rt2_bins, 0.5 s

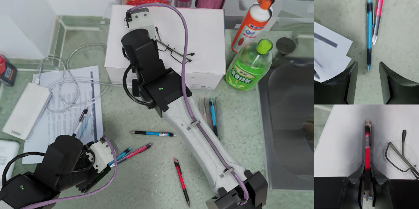R 573 57 151, 83 26 -50, 30 -95 2, 10. L 251 157 52, 35 -42 -84, -76 -65 0, 37. Camera 220 -15 760, 31 2 -95, 8 -100 0

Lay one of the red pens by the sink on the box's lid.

0 128 128 128 127 128 127 255 128 128 128 128 128 128 143
